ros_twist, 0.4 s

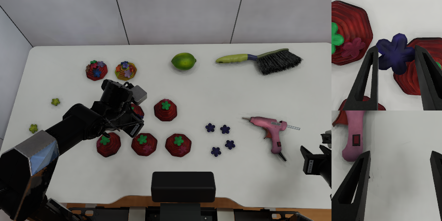R 205 -363 115, 74 2 -67, 3 -100 0, 49. L 304 132 95, 38 -34 -86, -67 -74 0, 30. Camera -13 -1 846, 42 6 -91, 2 -100 -5

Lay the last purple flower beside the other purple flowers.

right_twist: {linear: {x: 0.000, y: 0.000, z: 0.000}, angular: {x: 0.00, y: 0.00, z: 0.00}}
right_gripper: {position: 0.050}
left_twist: {linear: {x: -0.027, y: -0.146, z: 0.001}, angular: {x: -0.01, y: 0.00, z: -0.28}}
left_gripper: {position: 0.010}
